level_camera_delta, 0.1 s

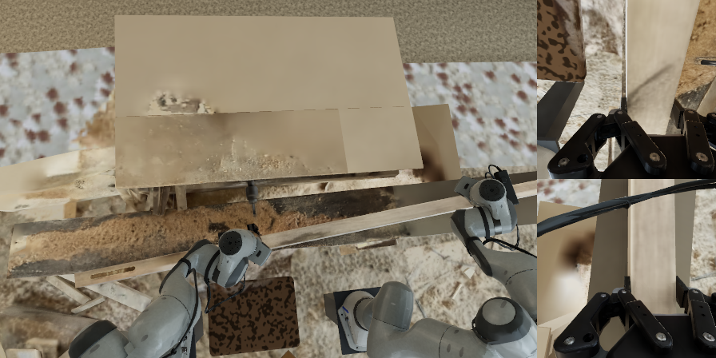R 824 1340 242, 39 92 8, 20 0 -98, 53. L -19 1336 72, 23 97 6, -19 -1 98, 53. Camera 1489, 1 97 24, 100 -1 0

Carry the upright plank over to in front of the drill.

R501499501500500500460 L501497501500500500460
